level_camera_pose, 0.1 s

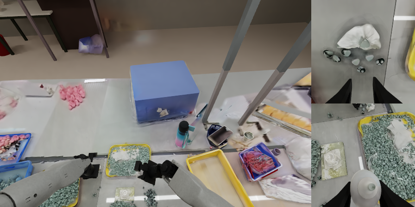R -94 867 241, -71 70 12, 16 0 99, 35. L -377 963 260, -1 100 0, 100 1 5, 28. Base. Camera 995, -1 76 64, 100 2 0
R477717310429570512516500599035 L406741315499600500600501505028 B500500500

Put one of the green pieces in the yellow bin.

R492712313431571517523499597024 L406743313499600499600501504028
